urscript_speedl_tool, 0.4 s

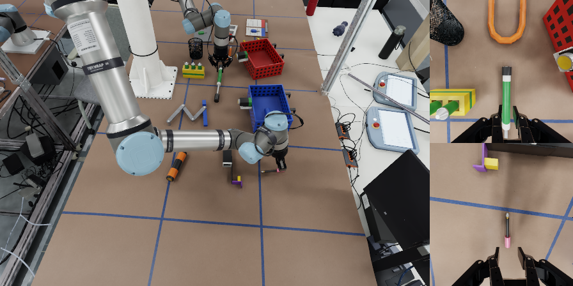R 291 948 559, 26 97 2, -10 1 100, 44. L 40 949 1183, 0 100 0, 99 0 -10, 27. Camera 1014, 1 82 58, 100 -1 0

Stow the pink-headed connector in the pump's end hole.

speedl(in_tool([0.000, 0.000, 0.062, 0.00, -0.01, -0.01]), a=5) # right
rq_move(138) # right
speedl(in_tool([0.001, 0.001, 0.061, 0.01, 0.01, 0.00]), a=5) # left
rq_move(121) # left
